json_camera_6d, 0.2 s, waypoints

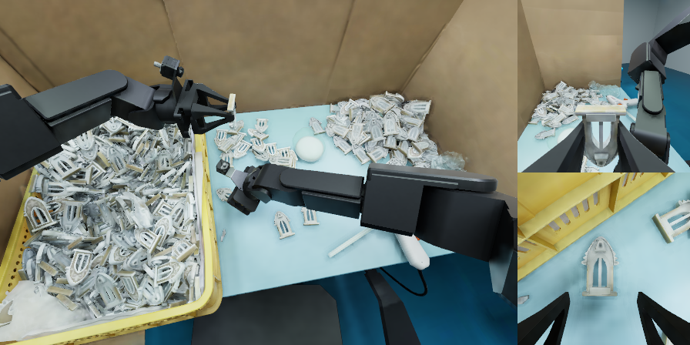R -56 59 646, -47 23 85, 42 -79 44, 67. L -59 -122 457, 100 6 -3, -6 86 -51, 31. Base. Camera 635, -1 -50 -86
{"right": {"position": [-0.056, 0.059, 0.646], "rotation": [-0.775, -0.570, -0.274, 0.423, -0.789, 0.444], "gripper": 0.067}, "left": {"position": [-0.059, -0.122, 0.457], "rotation": [0.006, -0.507, -0.862, -0.061, 0.860, -0.507], "gripper": 0.031}, "base": [0.000, 0.000, 0.000]}

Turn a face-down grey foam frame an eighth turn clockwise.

{"right": {"position": [-0.060, 0.060, 0.649], "rotation": [-0.750, -0.584, -0.310, 0.430, -0.787, 0.443], "gripper": 0.067}, "left": {"position": [-0.059, -0.122, 0.457], "rotation": [0.012, -0.507, -0.862, -0.048, 0.860, -0.507], "gripper": 0.020}, "base": [0.000, 0.000, 0.000]}
